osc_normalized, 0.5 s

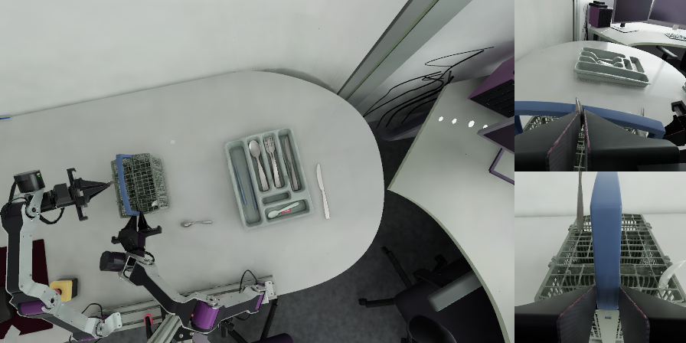R 376 70 134, 86 3 -50, 4 -100 0, 19. L 483 109 246, 11 -90 -43, -98 -16 7, 0. Camera 348 -358 1094, 10 -2 -99, -20 -98 0

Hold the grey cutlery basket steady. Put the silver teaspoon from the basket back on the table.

[0.013, -0.006, 0.006, -0.006, 0.008, 0.002, 1.00, 0.004, 0.014, -0.008, 0.010, -0.004, 0.000, 1.00]
